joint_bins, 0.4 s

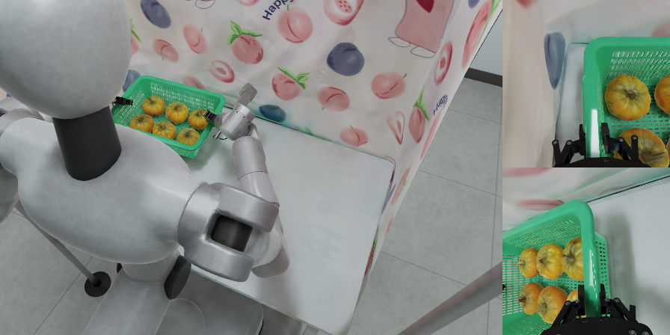R joints 25 3 -37 -82 86 38 -40, 496 111 100, 45 60 -66, 7 -76 -64, 16. L joints 8 34 -14 -101 -38 55 -1, 456 437 101, 69 3 -72, 10 -99 5, 20. Camera -207 -351 960, 54 25 -80, 41 -91 0

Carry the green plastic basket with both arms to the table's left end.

133 135 118 129 138 119 129 35 130 131 130 129 122 124 132 49
